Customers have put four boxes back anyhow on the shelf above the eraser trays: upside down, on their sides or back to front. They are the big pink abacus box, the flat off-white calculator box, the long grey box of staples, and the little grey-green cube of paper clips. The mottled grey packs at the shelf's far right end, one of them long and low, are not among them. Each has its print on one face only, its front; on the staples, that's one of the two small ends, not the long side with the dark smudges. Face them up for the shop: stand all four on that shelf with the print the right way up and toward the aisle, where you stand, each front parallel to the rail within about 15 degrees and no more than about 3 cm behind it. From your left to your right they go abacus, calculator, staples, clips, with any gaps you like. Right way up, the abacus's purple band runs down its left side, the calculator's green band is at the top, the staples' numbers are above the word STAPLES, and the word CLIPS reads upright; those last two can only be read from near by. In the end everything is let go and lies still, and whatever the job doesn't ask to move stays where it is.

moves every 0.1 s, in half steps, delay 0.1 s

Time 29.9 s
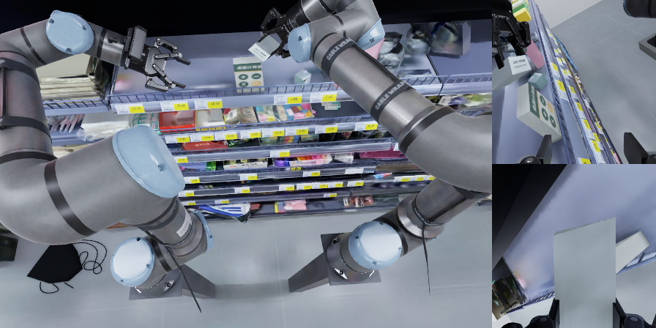C562 R511651427438578510566559453049 L455650401585552504481538409068

R588608523528454426490
R565610529523456430490
R545608529518462440490
R531604527516468447490
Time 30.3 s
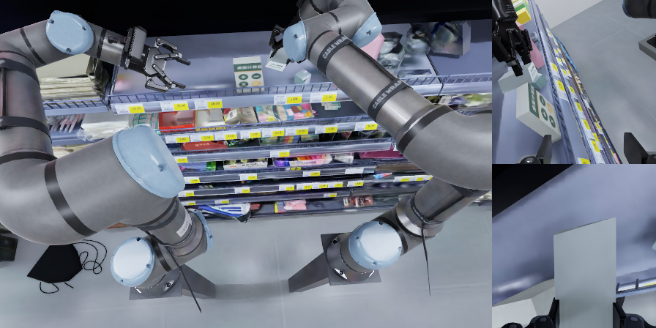C562 R522664429463592511588539474049 L455650400585552504481538409068

R520592520512474457490
R515584514509480467490
R509562507506486477490
R506540503503492486490
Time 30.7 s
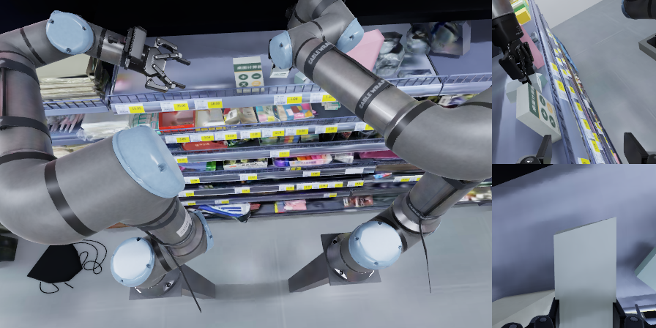C562 R525675432479597513597522487049 L455650400585552504481538409068

R504524500503496492490
R502512500
R502508500
R502504500
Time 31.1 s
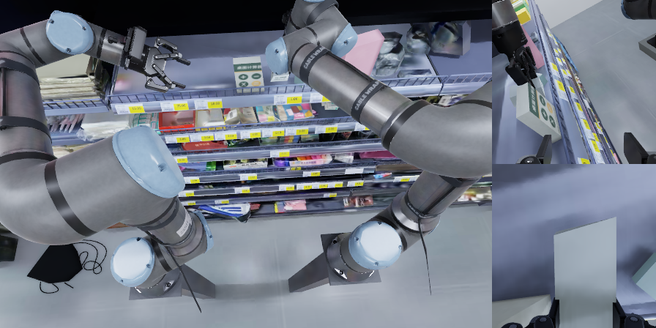C562 R526679432483598514598518489049 L455650400585552504481538409068

hold
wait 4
R500510496496498500490
R501520494492494497490
R503534492490494497490
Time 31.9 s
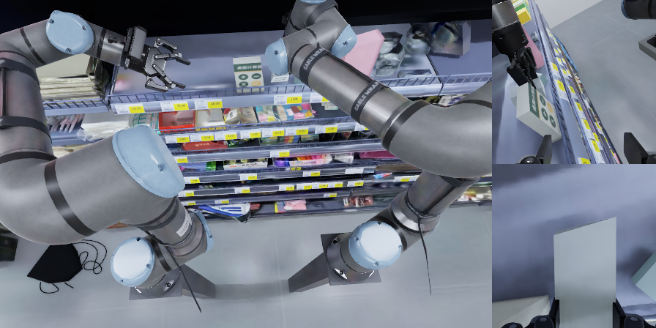C562 R526679432484598514598518490049 L455650401585552504481538409068

R503542492490494495490
R502542496492496497490
R504542498
R504534498496498500520
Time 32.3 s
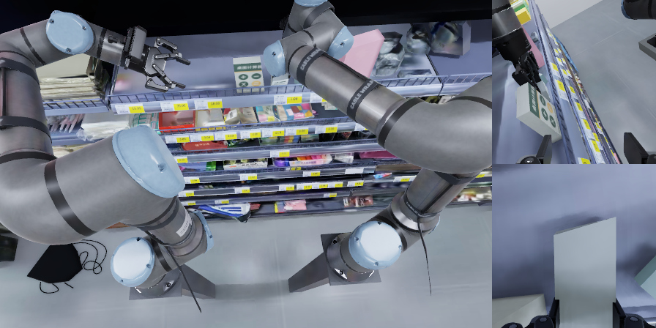C562 R526684431485598510598516492049 L455650401585552504481538409068

R504522500498500500520
R506512501500500500520
R506506503500502500520
R508482501500502500518
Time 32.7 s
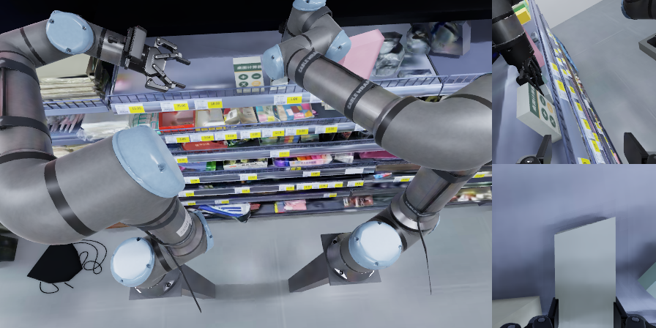C562 R525687431485599509599515493058 L455650401585552504481538409068

R512460499
R519442496500514500500
R521426496500524500500
R526430497498544500500
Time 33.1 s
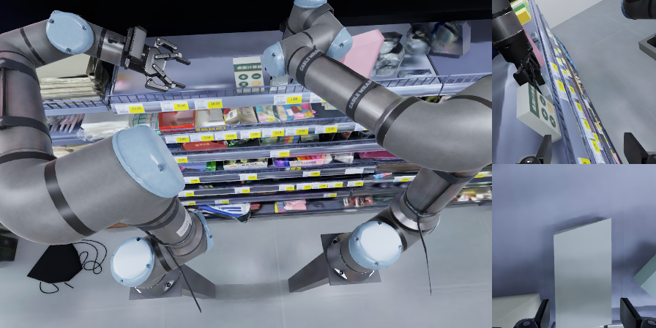C562 R526684431485599509598515491069 L455650401585552504481538409068

R528436497496560500500
R532450499496578500500
R534460500494590499500
R534472502494600499500
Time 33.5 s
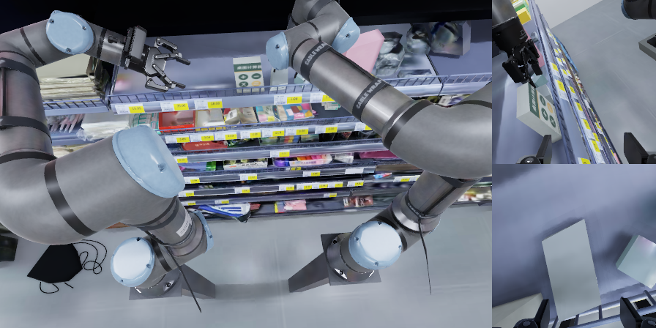C562 R529677430488599510594515469069 L455650401585552504481538409068

R534480503494604499500
R532486505494608497500
R532488505494608497500
R529490507492610497500
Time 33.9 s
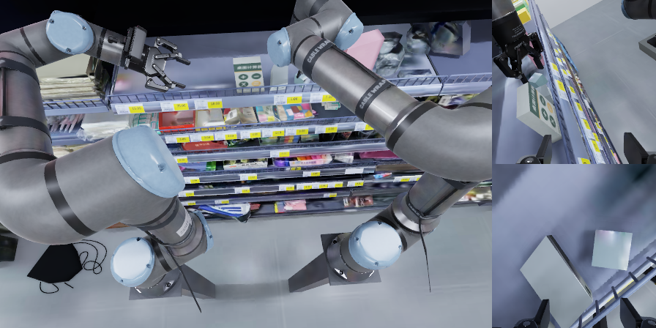C562 R533675430493599511573513433069 L455650401585552504481538409068

R527492509492610497500
R527494509492610499500
R529494511492610499500
R531492513492610497500
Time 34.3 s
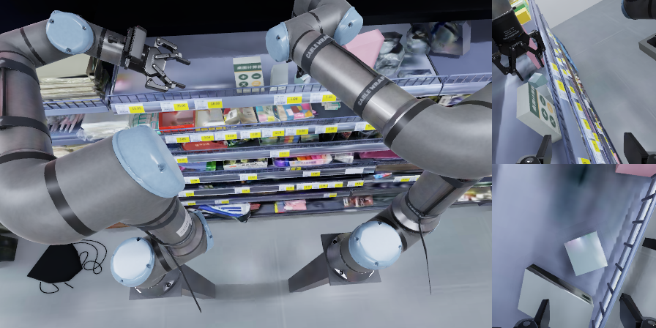C562 R537674431499600510536509407069 L455650401585552504481538409068

R533492515492610497500
R532492517490610497500
R532492517490610497500
R530494517490604497500
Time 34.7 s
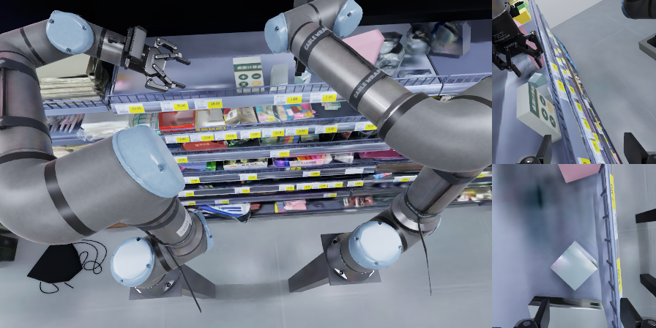C562 R540673433504600506491506401069 L455650401585552504481538409068

R530494517490600497500
R527498515492590499500
R525502513492582499500
R521512510494566499500
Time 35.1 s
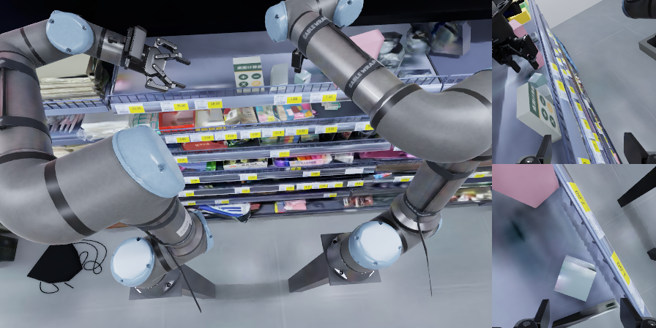C562 R543673435506600500452502412069 L455650401585552504481538409068

R519520508496554500500
R514518505498536500500
R510514503498522500500
R506508503498512500500
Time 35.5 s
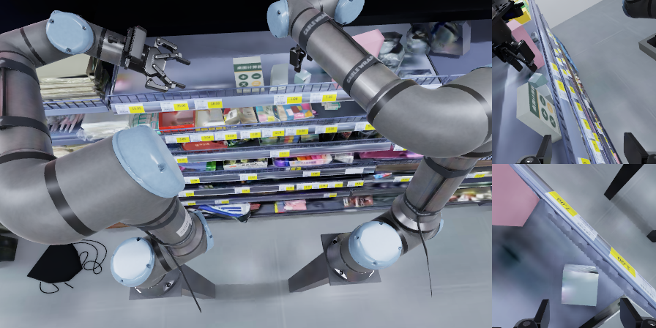C562 R545675435506600496433501426069 L455650401585552504481538409068

R506506501498506500500
R504502500
R504500500
hold
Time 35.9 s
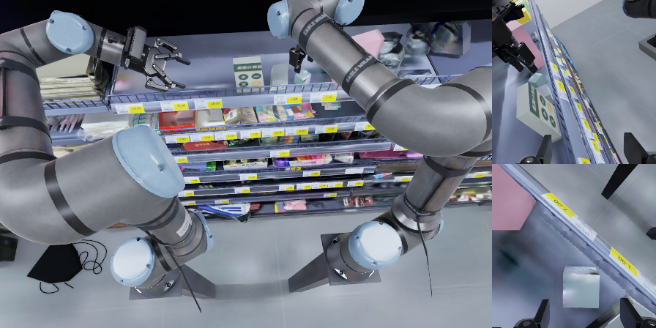C562 R545676436506600495430501428069 L455650401585552504481538409068

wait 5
R500520500500502500500
R502540498500504500500
R504566496
R507586495
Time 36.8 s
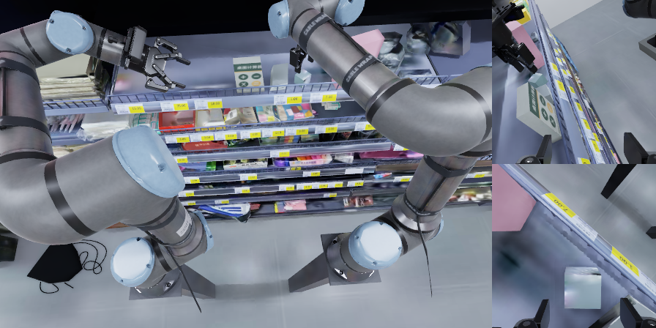C562 R546677436505600495430501429069 L455650401585552504481538409068

R507584495
R505580494
R504558496500500500460
R502542496500500500460
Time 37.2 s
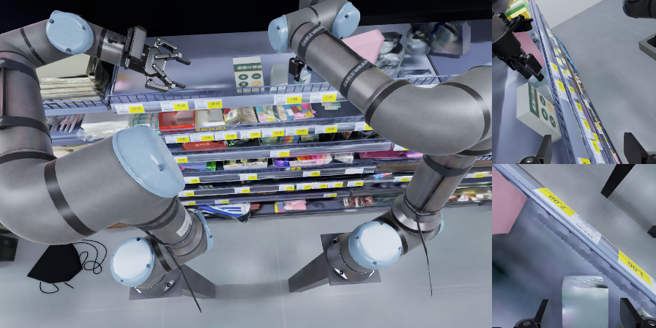C562 R546686435505600495429501430069 L455650401585552504481538409068

R502526498500500500460
R502516498
R500510498500500500460
R500506498500500500460
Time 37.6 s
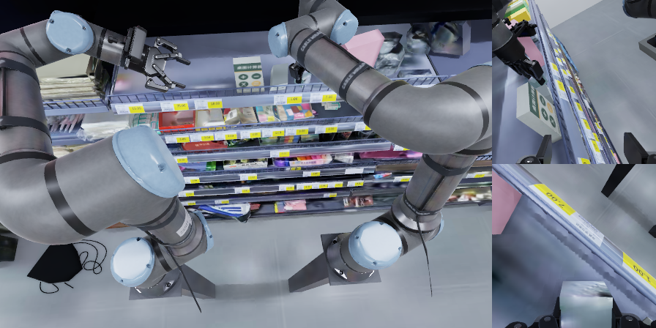C562 R547690435505600496429501430040 L455650401585552504481538409068

R500490498500502500463
R501468494500502500463
R500456496498506502463
R498444498498510504490
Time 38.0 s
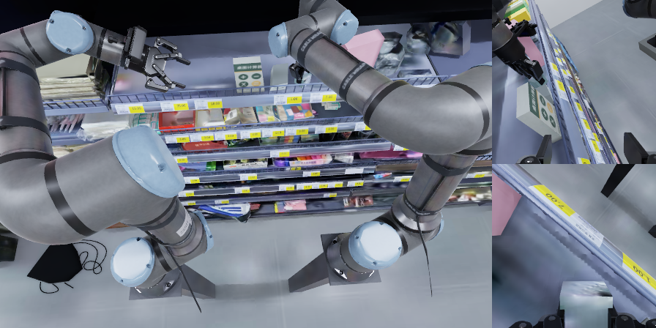C562 R547689435505600495428500430037 L455650401585552504481538409068

R498452500500508504490
R498466500500506502490
R498478500
R498486500
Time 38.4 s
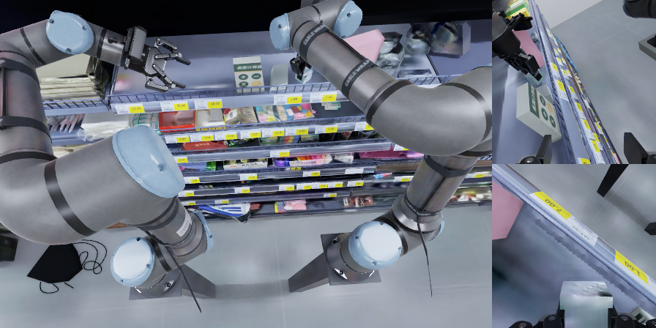C562 R547684435504600495426499432037 L455650401585552504481538409068

R500490500
R500492500
R500494500
hold
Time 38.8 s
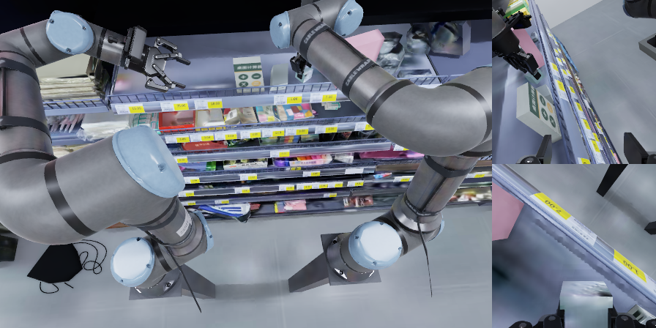C562 R547683435504600495426499433037 L455650401585552504481538409068

hold
hold
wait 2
R498498502498512504490 L514502503508502503492
R496492502495522508490 L528504505516502506492
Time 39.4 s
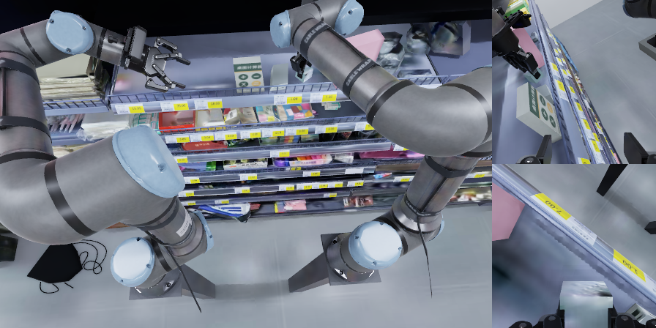C562 R547683435504600495426499433037 L455650401585552504481538409068

R494484503493542513490 L551506511529502509492
R492478503490558517490 L573508516541502512490
R486470503488574523490 L598510520557502516500
R480464500483586526490 L620510524568504519500
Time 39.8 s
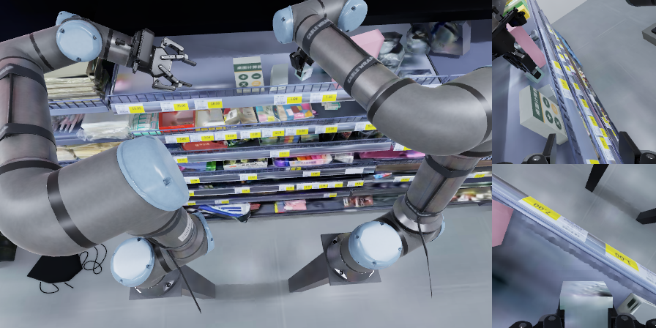C562 R546681435498600493417494444037 L460651402583555509479546414060

R474460495481596530490 L642512529580504522500
R471458491480600534490 L658512530588504525500
R469458487478602536490 L670510532594504526500
R471454485480604538490 L678510532600504528500
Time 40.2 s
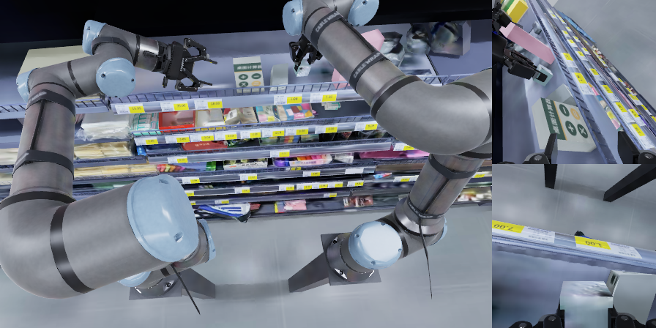C562 R543676435483598489404481480037 L475653406578557525472567432059

R478456482478604540490 L686510533604506529500
R482456482478604540490 L696510534610506529500
R488458483478598540490 L699512537610506529500
R490460483478594540490 L703510537610506529500
